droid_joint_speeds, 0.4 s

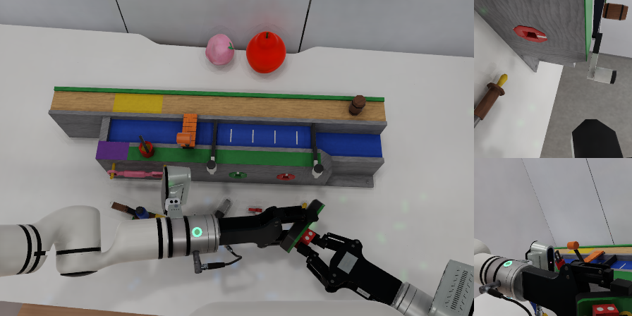R joints -23 107 -113 -81 125 58 -107, 233 -63 147, 52 83 -18, 77 -55 -32, 21. L joints -36 -94 175 67 -36 43 -113, 262 -51 142, 19 -95 -23, 29 -17 94, 53. Camera 112 40 771, 38 2 -93, 6 -100 0

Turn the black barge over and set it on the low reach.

[0.00, 0.00, 0.00, 0.00, 0.00, 0.00, 0.00, 0.87, 0.06, 0.18, 0.05, 0.10, 0.03, 0.10, 0.00, 0.15]
